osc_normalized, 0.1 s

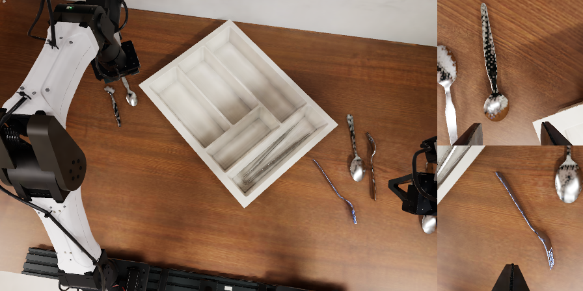R 273 -324 204, 27 32 -91, 11 -95 -29, 0. L 484 297 101, 16 7 -98, 48 -88 1, 37. Camera 152 6 747, 26 4 -96, 15 -99 0

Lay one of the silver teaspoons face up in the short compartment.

[0.000, 0.000, 0.000, 0.000, 0.000, 0.000, 1.00, 0.002, 0.019, -0.009, 0.001, 0.000, 0.008, 0.23]
